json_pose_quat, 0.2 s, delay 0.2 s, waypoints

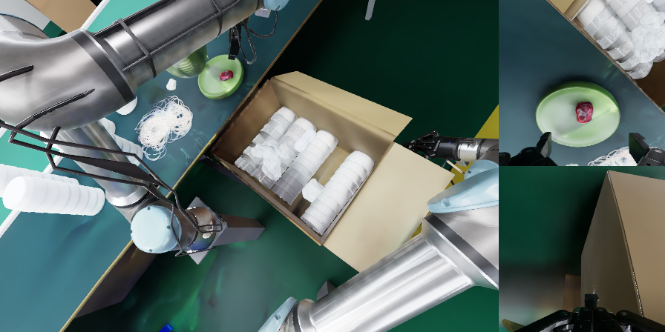R 715 -114 -239, -10 76 -64, -99 -13 -1, 0. L 563 506 148, -33 37 -87, -75 -66 0, 88. Camera 263 -49 698, 3 40 -92, 60 -74 -31
{"right": {"position": [0.715, -0.114, -0.239], "rotation": [0.280, -0.682, 0.597, 0.315], "gripper": 0.000}, "left": {"position": [0.563, 0.506, 0.148], "rotation": [0.106, -0.880, 0.399, 0.236], "gripper": 0.088}}

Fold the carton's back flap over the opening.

{"right": {"position": [0.713, -0.112, -0.243], "rotation": [0.280, -0.682, 0.598, 0.316]}, "left": {"position": [0.563, 0.507, 0.148], "rotation": [0.108, -0.879, 0.398, 0.237]}}
